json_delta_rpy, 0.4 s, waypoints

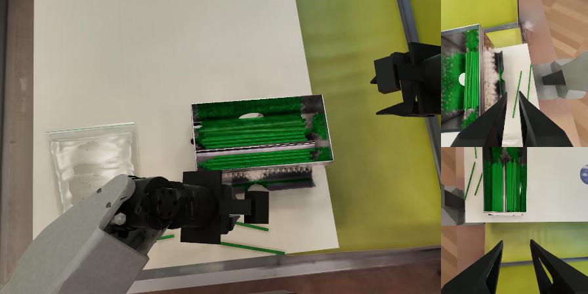R 533 -217 239, 11 41 -91, 99 0 12, 48. L 387 34 175, 1 -58 -81, -99 12 -11, 20. Camera 305 96 844, 27 -8 -96, -10 -99 5

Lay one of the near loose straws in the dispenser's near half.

{"right": {"position": {"x": -2.8, "y": -46.0, "z": 16.0}, "rotation": {"roll": 1.8, "pitch": 1.2, "yaw": 0.2}, "grip": 0.55}, "left": {"position": {"x": -41.9, "y": -15.7, "z": -40.0}, "rotation": {"roll": 7.5, "pitch": -2.0, "yaw": -2.1}, "grip": 0.24}}
